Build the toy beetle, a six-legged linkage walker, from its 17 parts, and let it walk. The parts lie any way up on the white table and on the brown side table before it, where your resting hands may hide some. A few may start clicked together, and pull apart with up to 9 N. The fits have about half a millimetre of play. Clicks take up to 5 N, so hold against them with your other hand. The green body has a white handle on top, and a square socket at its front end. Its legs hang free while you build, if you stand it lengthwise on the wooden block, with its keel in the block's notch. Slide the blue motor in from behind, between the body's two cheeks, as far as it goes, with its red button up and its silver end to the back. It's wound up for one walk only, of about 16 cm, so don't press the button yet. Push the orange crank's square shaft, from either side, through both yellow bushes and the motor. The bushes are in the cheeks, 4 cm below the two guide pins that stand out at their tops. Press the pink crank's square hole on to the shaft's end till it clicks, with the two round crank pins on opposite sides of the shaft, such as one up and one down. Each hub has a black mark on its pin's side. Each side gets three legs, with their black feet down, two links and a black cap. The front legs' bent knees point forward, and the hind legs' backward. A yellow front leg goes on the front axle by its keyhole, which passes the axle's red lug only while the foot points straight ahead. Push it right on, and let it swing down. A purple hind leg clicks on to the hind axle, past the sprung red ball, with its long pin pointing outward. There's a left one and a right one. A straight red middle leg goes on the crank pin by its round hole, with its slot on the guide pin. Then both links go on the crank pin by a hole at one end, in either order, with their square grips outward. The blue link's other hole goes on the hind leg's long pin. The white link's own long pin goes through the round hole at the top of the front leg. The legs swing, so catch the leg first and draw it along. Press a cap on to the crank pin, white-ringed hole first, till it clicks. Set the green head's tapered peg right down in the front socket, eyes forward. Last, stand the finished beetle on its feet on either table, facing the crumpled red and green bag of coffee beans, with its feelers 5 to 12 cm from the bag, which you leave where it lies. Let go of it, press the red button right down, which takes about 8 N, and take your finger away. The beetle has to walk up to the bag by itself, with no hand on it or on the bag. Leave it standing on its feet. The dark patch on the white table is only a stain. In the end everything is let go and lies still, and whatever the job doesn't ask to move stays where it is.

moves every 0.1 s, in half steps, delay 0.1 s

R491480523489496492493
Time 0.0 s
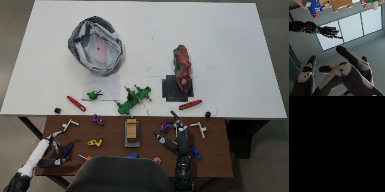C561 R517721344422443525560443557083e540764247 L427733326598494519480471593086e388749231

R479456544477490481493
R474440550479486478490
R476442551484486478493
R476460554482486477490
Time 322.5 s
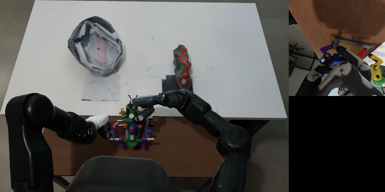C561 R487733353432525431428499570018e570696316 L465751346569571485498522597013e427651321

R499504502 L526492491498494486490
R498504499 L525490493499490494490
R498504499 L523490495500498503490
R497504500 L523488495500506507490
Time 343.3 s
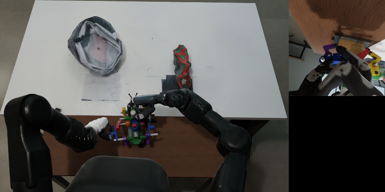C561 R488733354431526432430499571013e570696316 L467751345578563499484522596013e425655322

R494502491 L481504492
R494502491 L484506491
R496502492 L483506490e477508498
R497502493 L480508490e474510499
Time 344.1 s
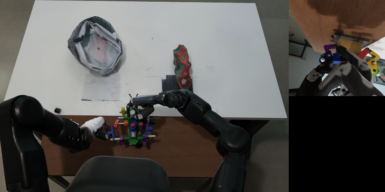C561 R487734354431525432429499571010e569697316 L464750345579561499485521597013e419655321

L489510492497498505490
L489510492497498505490
L489510492
L490508493
L490508493
L492508494497502505490
L495506497498506506490
L497504498497508508490
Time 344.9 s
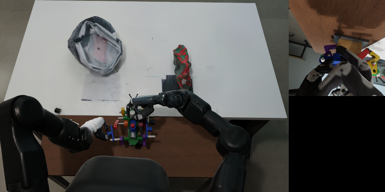C561 R487734354432525432429499571010e569697316 L464750345579562498486521597013e419655321

L497504498497510508490
L497502500500510507490
L499502502500508507490
L502498504501510506490
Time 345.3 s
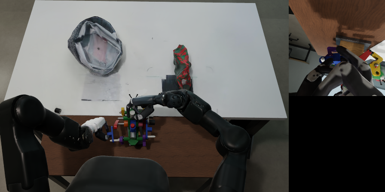C561 R487734353432525431429499570010e569697316 L464751344576565493491522597013e420654321

L503496507503510507490
L507494510504510505490
L512492511503510502490
L512492511503506500490
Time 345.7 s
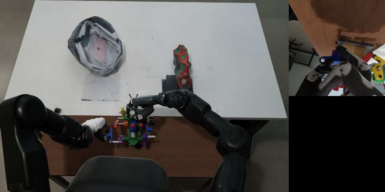C561 R487734353432525431429499570010e569697316 L463751344572568487496523597013e422653321

L509492511
L509492509
L509494509
L509494509
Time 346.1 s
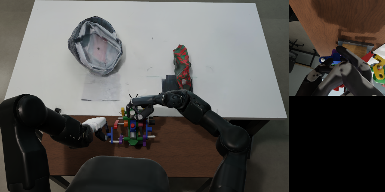C561 R487734353432525431429499570010e569697316 L463751344572568486497523597013e422652321

L507494507
L507496505
L502498504
hold
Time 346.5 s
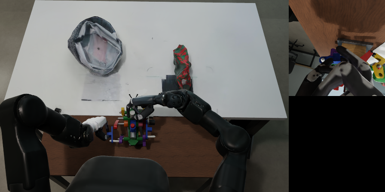C561 R487734353432525431429499570010e569697316 L464751344572568487497522598013e422652320

hold
L498498503502502501490
L494498501500504500490
L492500501500502497490
L491502496499498494490
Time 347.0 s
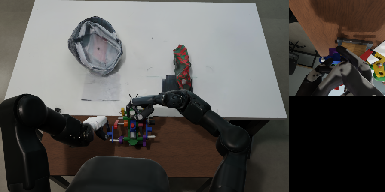C561 R487734353432525431429499570010e569697316 L464750345572568485500521598013e422652320

L487502493500494497490
L486504492499492502490
L489504492497496505490
L490502493497500508490
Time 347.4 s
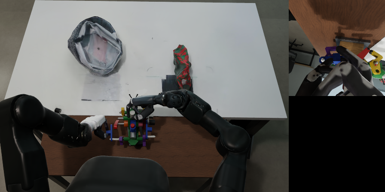C561 R487734353432525431429499570010e569697316 L463750346573567489497520598013e421652320

L489504492498504506490
L489502492498506503490
L487504491496504499490
L489504492498504496490
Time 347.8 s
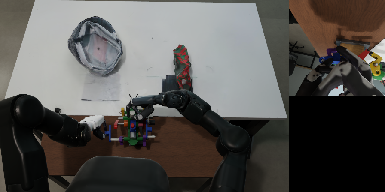C561 R487734353432525431429499570010e569697316 L461750345571569487499520598013e421651320

L490504493498498496490
L494504491496494499490
L497504490
L499504492
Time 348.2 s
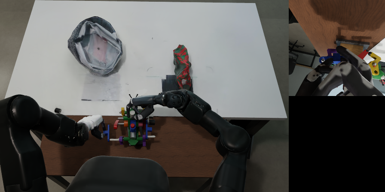C561 R487734353432525431429499570010e569697316 L460750346572568487498520598013e419651319

L497504493
L497504493
L499502494
L501502496
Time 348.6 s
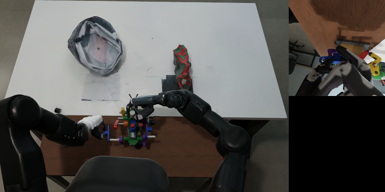C561 R487734353432525431429499570010e569697316 L460750345572568487498521598013e419651319

hold
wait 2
L474500499
L450498498500502500490
L457486484496512495490
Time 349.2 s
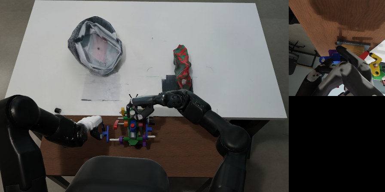C561 R487734353432525431429499570010e569697316 L458750345572568486500520598013e416651319

L481474469494522491490e432488468
L500462458493530490490e434486465
L509456457492532487490
L513460455495534487490
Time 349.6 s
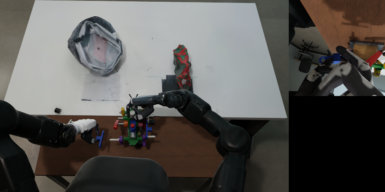C561 R487734353432525431429499570010e569697316 L454746338571564470518525595013e405649314

L515464454496534485490
L515470452495534487490e448506473
L512472449497534488490e445514473
L512474449498534486490
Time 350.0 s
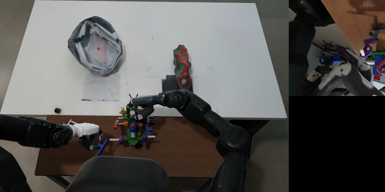C561 R487734353432525431429499570010e569697316 L458739328566556450545525586013e397648309

L511476447498536486490
L508476447502536487490e459518478
L506478447504536488490e457522477
L503480448503534485490
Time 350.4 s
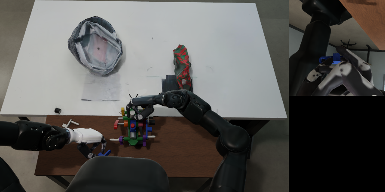C561 R487734353432525431429499570010e569697316 L460734317555552434568519571013e390650305

L502482450505534486490
L499486453508534489490
L497486456513534489490
L496492460514532490490e474520484
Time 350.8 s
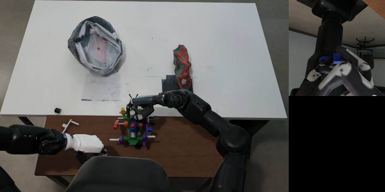C561 R487734353432525431429499570010e569697316 L461731308541551425585508552013e385652302

L496494465517530490490e472524485
L495500472520528490490
L495506477523526492490
L497510488527522493490
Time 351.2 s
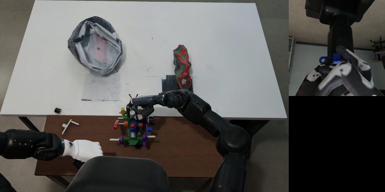C561 R487734353432525431429500570010e569697316 L461730301528560425595496532013e381656299

L497514493529520494490
L498520506532514496490
L498524513534512497490
L498528520536508498490e485532497
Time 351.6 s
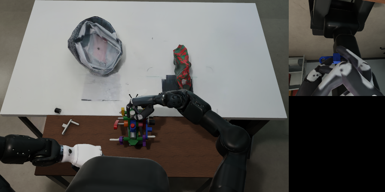C561 R487734353432525431429500570010e569697316 L460733301521576438598487517013e379659299

L496530526534502500490e484536498
L491534530532496503490
L488538533534494507490
L485538538533492509490
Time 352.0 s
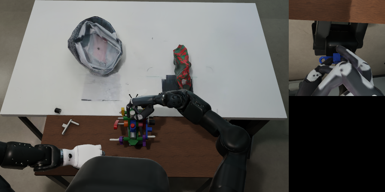C561 R487734353432525431429500570009e569697316 L459738308520590462598483511013e377665299

L485538538531490508490
L479540539531488512490e485564497
L476540537528486513490e471590482
L474538540527480510490
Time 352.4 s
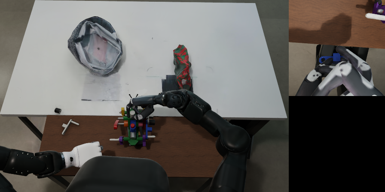C561 R487734353432525431429500570009e569697316 L456744318514598488598487513013e375674299

L465540539525476510490
L461540534523476512490
L460540533523476512490
L456540530521474512490
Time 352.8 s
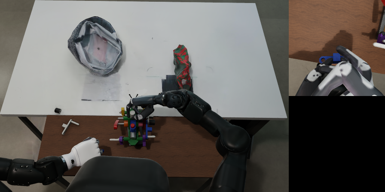C561 R487734353432525431429500570009e569697316 L450749327506599513597491523013e370692293

L454540526520474514490
L451536524521474515490e498580462
L450534521521472515490e501576461
L449536513518472516490
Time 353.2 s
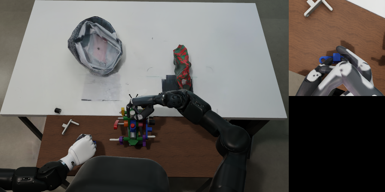C561 R487734353432525431429500570009e569697316 L441753335492594532592495539013e369706287

L449536510518472516490
L448534507520472517490e508572454
L450534504518474516490e511576447
L467532494506482509490
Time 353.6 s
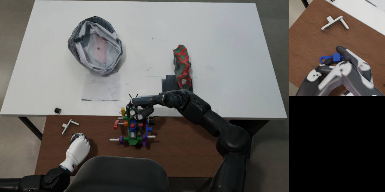C561 R487734353432525431429500570009e569697316 L431757339475585546584496554013e370718280

L471532492506482509490
L471520499513482512490e517556456
L474528496509482511490e519560450
L481524492504488505490
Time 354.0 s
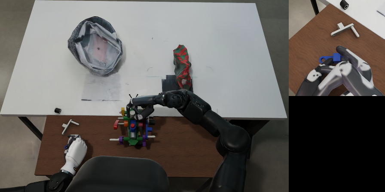C561 R487734353432525431429500570009e569697316 L426760339463579549578498562013e373727273

L484520491504490505490
L483514496507490507490
L483516496505488506490e519542457
L485516497505490506490e522546449
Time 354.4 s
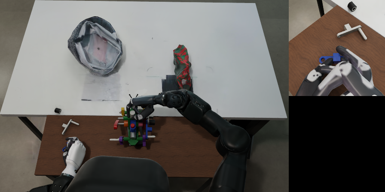C561 R487734353432525431429500570009e569697316 L423763338457575550574498567013e375734268

L486520492504490505490
L486520492504490505490
L490512497504492505490e520530465
L491508499500494503490e514522470
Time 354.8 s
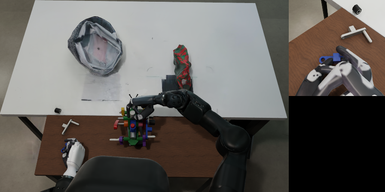C561 R487734353432525431429500570009e569697316 L421765338451571551571498571013e378740262

L496506495
L497502498
hold
hold
